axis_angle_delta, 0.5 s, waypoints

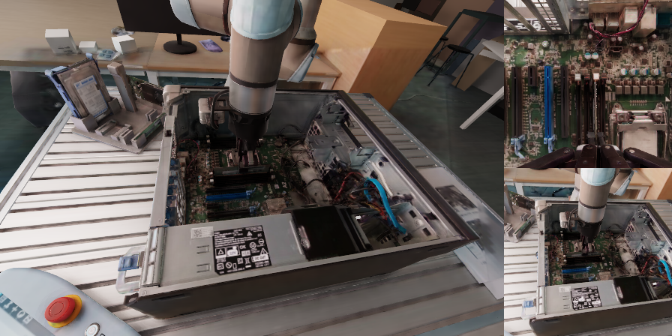R 393 -73 59, 0 1 -100, -100 1 0, 2. Camera 693 -158 410, -63 23 -75, 20 97 13

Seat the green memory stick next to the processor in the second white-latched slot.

position: -0.1 0.1 -0.3; rotation: -0.99 0.16 0.02 0.6; gripper: 0.0
